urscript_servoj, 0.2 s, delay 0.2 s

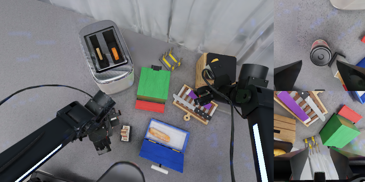R joints 0 119 98 -50 -26 -30, 471 -169 179, 26 44 -86, -60 77 21, 46. L joints -23 93 57 -50 -1 121, 263 147 124, 3 -1 -100, 59 -81 2, 73. Camera 245 5 797, 25 7 -97, 27 -96 0
servoj([0.0087, 2.0728, 1.7172, -0.8706, -0.4531, -0.5157]) # right
rq_move(115) # right
servoj([-0.3965, 1.6264, 0.9907, -0.8669, -0.0210, 2.1191]) # left
rq_move(31) # left

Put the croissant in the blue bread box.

servoj([-0.0276, 2.1785, 1.9129, -0.8915, -0.4218, -0.3891]) # right
rq_move(113) # right
rq_move(29) # left
